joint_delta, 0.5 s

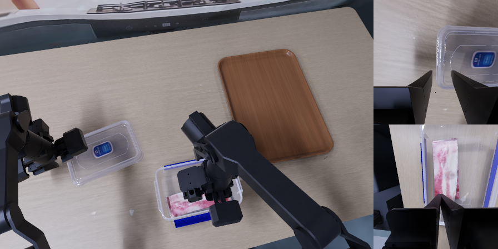R joints 21 103 84 -76 -8 -67, 278 -90 97, -14 9 -99, 99 -3 -15, 0. L joints 8 133 120 -74 6 -3, 459 269 57, 5 -11 -99, 19 -97 11, 30. Camera 153 8 779, 42 -11 -90, -24 -97 1

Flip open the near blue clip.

R544569454541524543500 L592253275620441516499
